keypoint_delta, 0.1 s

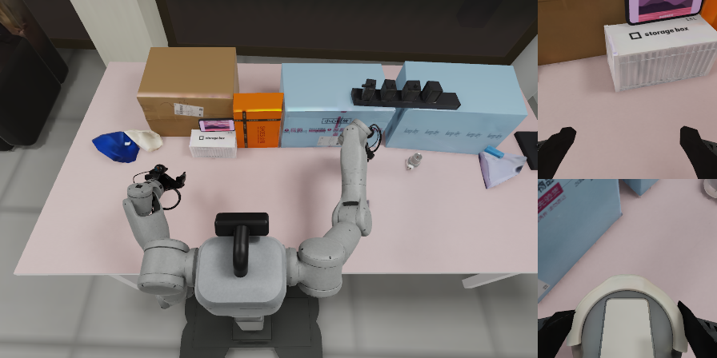R 429 1128 766, 39 87 32, 63 0 -77, 76. L -360 1115 645, 20 60 78, 97 0 -25, 82. Camera 1276, 2 88 48, 100 -2 0

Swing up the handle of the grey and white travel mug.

R491505491524485508510486525
